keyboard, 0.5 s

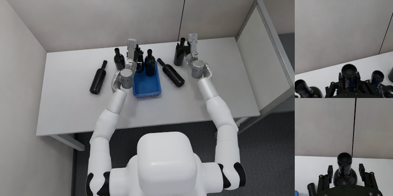R 198 1004 797, -18 34 92, 98 0 19, 56. L -81 945 716, 13 33 93, 99 0 -14, 27. Camera 1222, -2 91 40, 100 2 0

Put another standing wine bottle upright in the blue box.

R> a2 f4 w10 e1 x56 L> f46 s1 x27
